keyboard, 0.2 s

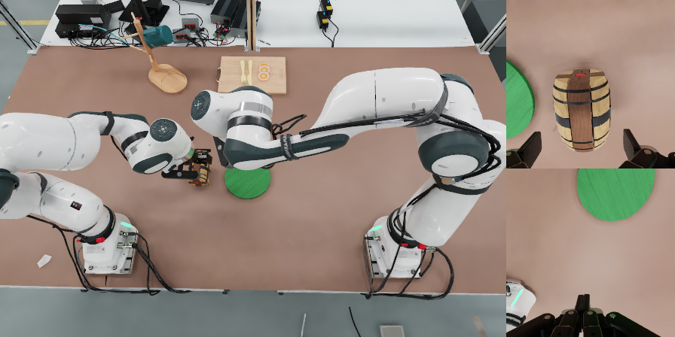R 46 821 466, 48 87 15, -29 0 96, 4. L -234 999 519, 3 98 22, -100 2 6, 89. Camera 1123, -1 90 44, 100 1 0

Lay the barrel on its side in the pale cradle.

L> r20 w4
